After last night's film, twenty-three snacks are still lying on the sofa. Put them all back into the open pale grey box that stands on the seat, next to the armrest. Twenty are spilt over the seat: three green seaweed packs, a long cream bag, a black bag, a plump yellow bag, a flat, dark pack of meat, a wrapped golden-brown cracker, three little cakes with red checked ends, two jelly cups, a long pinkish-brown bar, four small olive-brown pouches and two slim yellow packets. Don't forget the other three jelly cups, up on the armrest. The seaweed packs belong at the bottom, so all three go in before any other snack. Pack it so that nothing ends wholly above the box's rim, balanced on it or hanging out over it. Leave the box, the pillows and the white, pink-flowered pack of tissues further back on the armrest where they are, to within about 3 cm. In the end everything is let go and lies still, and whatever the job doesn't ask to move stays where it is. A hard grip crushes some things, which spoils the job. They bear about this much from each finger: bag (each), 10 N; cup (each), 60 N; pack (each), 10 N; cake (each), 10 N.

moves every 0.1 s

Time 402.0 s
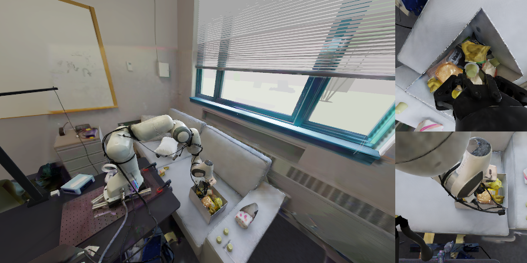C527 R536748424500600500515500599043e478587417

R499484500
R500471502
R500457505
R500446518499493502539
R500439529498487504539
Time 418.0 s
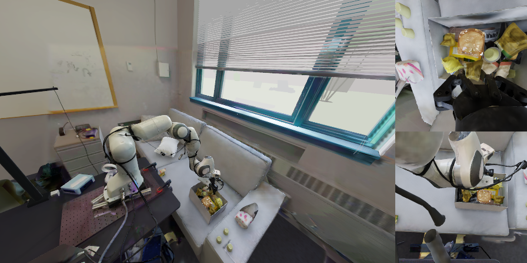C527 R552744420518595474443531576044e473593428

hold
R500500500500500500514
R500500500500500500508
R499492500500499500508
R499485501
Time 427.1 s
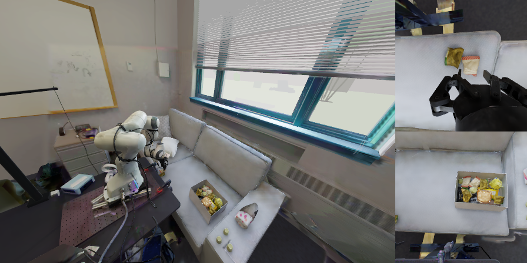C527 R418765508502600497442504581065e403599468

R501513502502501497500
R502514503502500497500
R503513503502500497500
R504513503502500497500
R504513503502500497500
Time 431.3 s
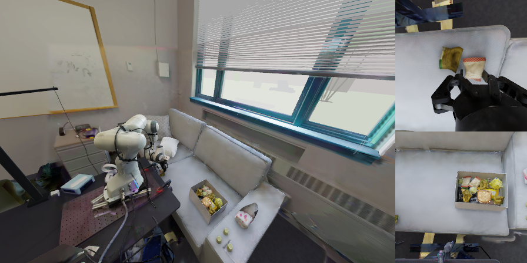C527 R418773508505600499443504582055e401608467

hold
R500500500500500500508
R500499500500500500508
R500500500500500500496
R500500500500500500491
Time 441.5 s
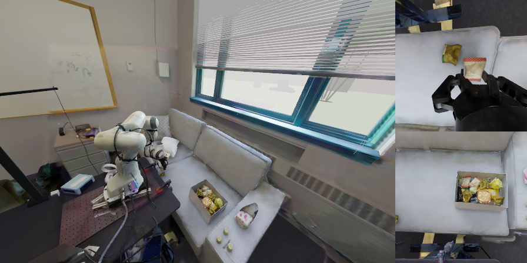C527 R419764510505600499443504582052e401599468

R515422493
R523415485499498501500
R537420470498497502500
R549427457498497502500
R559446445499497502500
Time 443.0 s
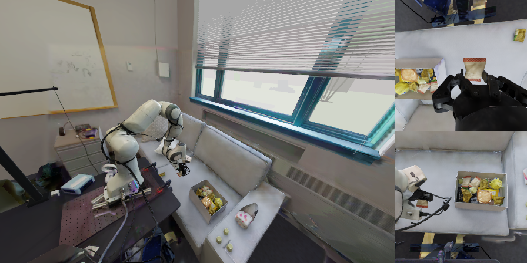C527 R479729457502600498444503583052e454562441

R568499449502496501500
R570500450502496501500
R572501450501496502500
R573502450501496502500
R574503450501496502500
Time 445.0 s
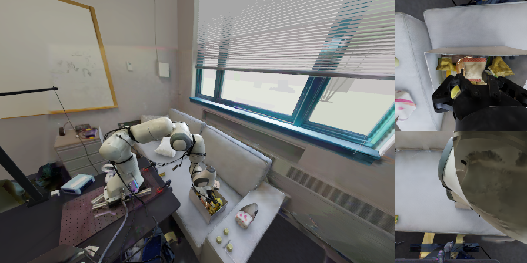C527 R537745405499600500443499582052e484583393

R510509502500497499500
R508509502500496499500
R507509502500497500500
R506509502
R504507501
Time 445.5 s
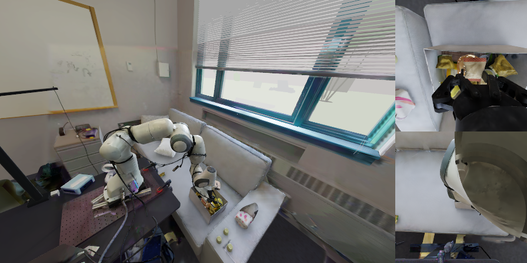C527 R539746406500600500442500581052e484584393

R502504500
hold
hold
R499498499
R499498499
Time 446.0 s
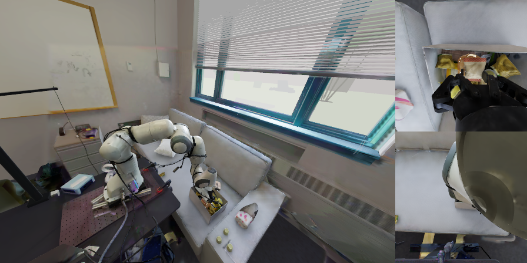C527 R539748406499600500441500581052e484586393

R499498500
R499498500
R499498500
R499498500
R499498500
R499498500
R499498500
R499498500
R499498499
R499498499
R499498499
R499498500
R498499500500499500508
R498499500500499500508
R498492500500500500506
R499484500
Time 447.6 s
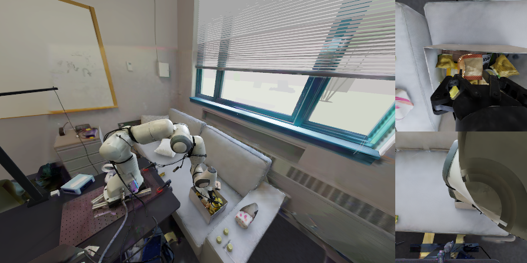C527 R539747406499600500440499580060e484584393

R500471505
R500460509
R499455528499500501523
R497453544498501502523
R497457564496501503520
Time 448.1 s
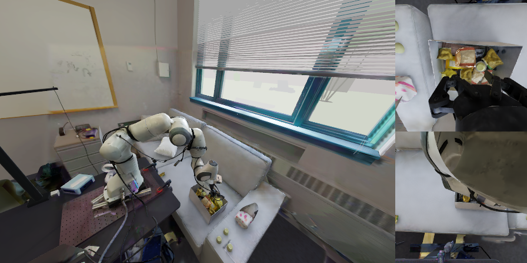C527 R541733413499600500439499579075e481574396

R496462578496502503512
R497467585495503503500
R499471585495504503500
R504475578496504503500
R508479570496504502500
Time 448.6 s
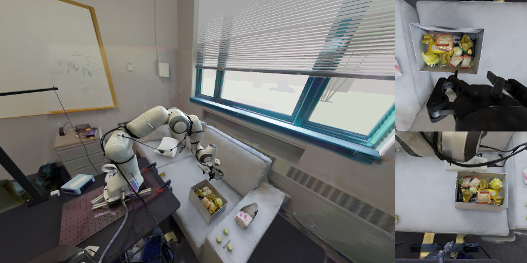C527 R538720444493600495437500578082e475566413

R510484558497505501500
R509489549498505501500
R508494537499505500500
R508498529499504500500
R507503520500504500500
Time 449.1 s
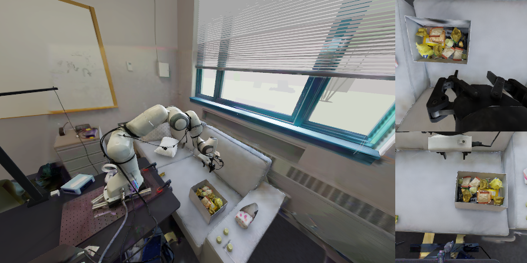C527 R540713458492599492438501578082e472566419

R506506514500504500500
R505508510500504500500
R505509509500504500500
R505510509500504499500
R505510510501504499500
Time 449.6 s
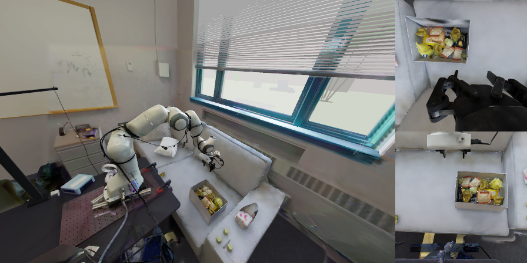C527 R540713460491599492438501579082e472567420

R504509508500504499500
R504507506
R504504502
R503501500
R502499498
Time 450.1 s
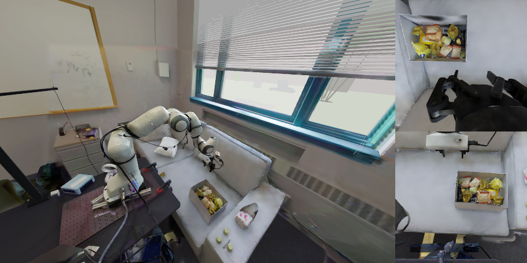C527 R541715462492599493441501581082e473570422

R501497498
R499498498
R498498499
R498498499
R498498499
R498498499
R498498499
R498498499
R498498499
R498498499
R498498499
R498498499
R498498499
R498499500
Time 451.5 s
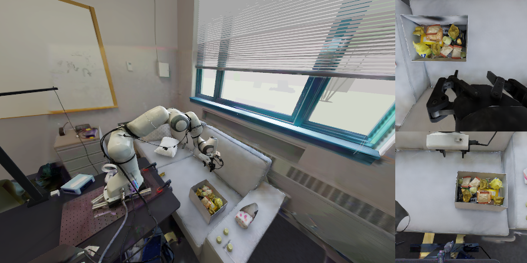C527 R541715461492599492441502581082e472569422

hold
hold
hold
hold
hold
R491503503501500500486
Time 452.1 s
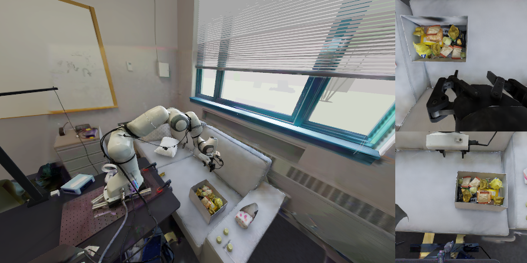C527 R541715461492599492441501581081e472569422

R482505505501500500486
R463510510501502501488
R450514515501503500500
R433518519501505500500
R422521521501506500500
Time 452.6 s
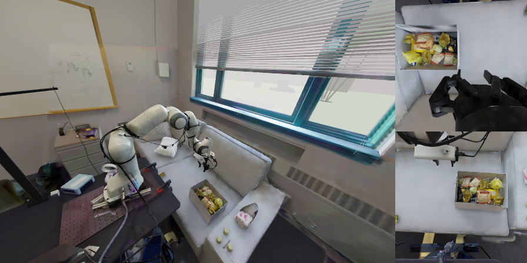C527 R525720465489599492442500582068e469567426

R415521521501508501500
R413521521501509501500
R414520520501510501500
R415520520501510501500
R416520521501510501500
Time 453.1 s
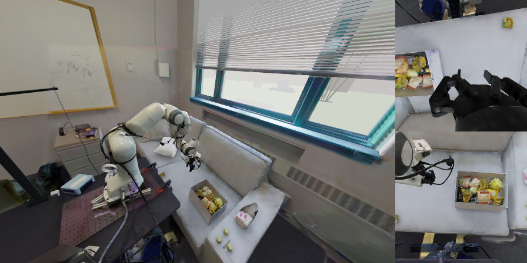C527 R491729474484598492450499587068e462566436

R416521522501511501500
R417523523501511501500
R417526523501510501500
R417529523501509501500
R417531524501509501500
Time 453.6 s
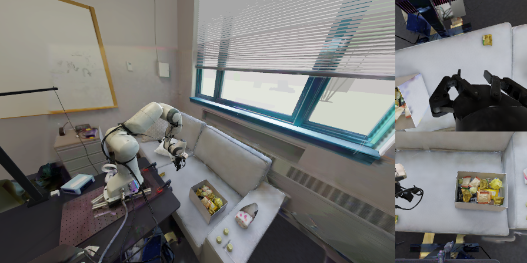C527 R457736481480598493459498591068e451568447

R418532525502509500500
R418533525502508500500
R427539523502506500500
R436544520502504499500
R455548517502504499500
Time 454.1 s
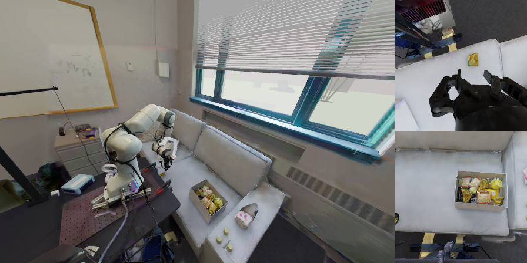C527 R427746487478597493464498593068e440577457

R470552515502503499500
R484547513502503499500
R493541512503503499500
R499530511503503499500
R502521511503503499500
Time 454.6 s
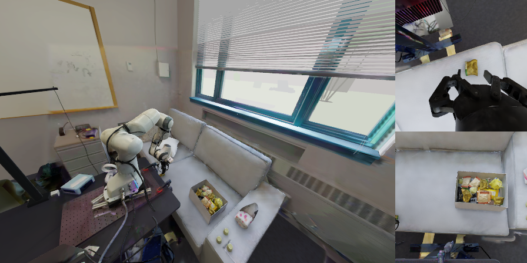C527 R420757488478597493465499594068e435588461

R502514511503503499500
R502511511503503499500
R502509509502502499500
R501509508502502499500
R500509507
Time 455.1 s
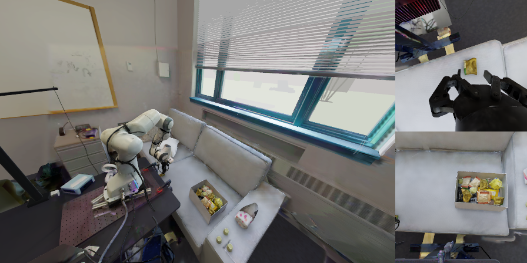C527 R421758490479598494466498594068e435590461

R500507505
R499505503
R498502502
hold
R499498500
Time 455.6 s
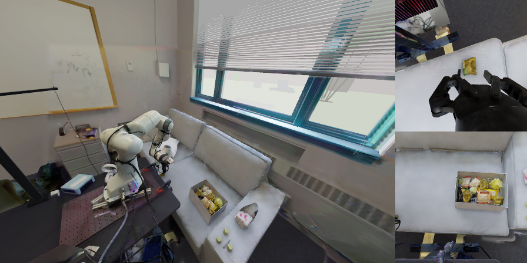C527 R421761491479598496467497594068e435592461

R500497500
R501498499
R501498499
R501498499
R501498499
R501498499
R501498499
R501498499
R501498499
R501498499
R501498499
R500498498
R500498498
R500499497
R500499497
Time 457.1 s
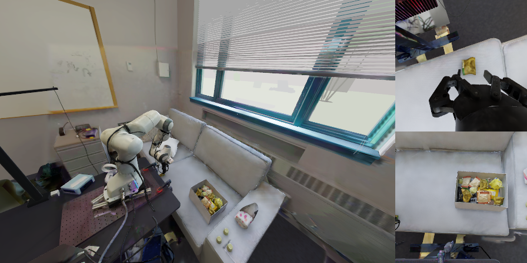C527 R421760491479598496467497594068e435592461

R500499498
hold
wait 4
R501504500500498500500
R501506500499496500500
R501508500499495500500
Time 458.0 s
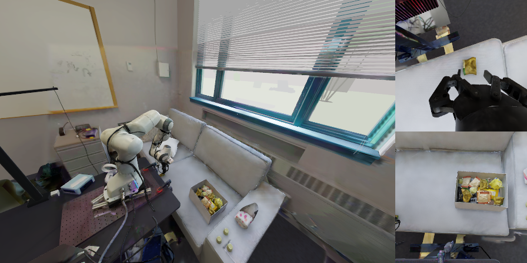C527 R421760490479598495467498594068e435592462

R502510501499492500500
R502513502499490500500
R502513503500490500500
R501516504500492500500
R499518503500494500500
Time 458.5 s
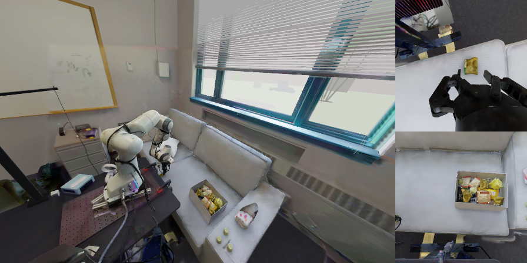C527 R421761490480598493461499592068e434592462

R498521503500496500500
R498522502501496500500
R498521503501496500500
R498521503501497500500
R499521504501497499500
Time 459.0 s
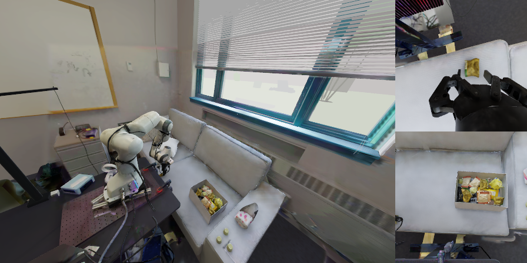C527 R421764489480598492460499592068e433595462

R499519504501497499500
R499520504501497499500
R498520504501497500500
R499518504
R499518504
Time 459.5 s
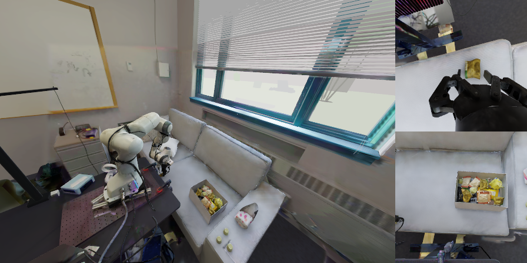C527 R420767489480598492460499592068e433598462

R499518504
R498517504501497500500
R498517503501497500500
R498516503501497500500
R499514503501497500500
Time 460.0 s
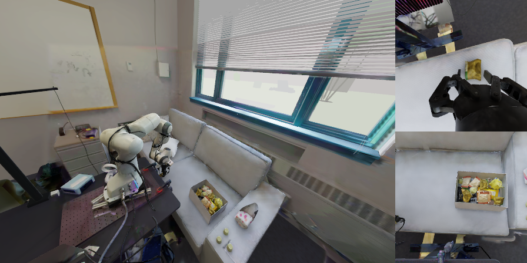C527 R420769489480598492460499592068e433600462

R499512504501497500500
R499511504501497500500
R499511504501497500500
R499511503501497500500
R499510502
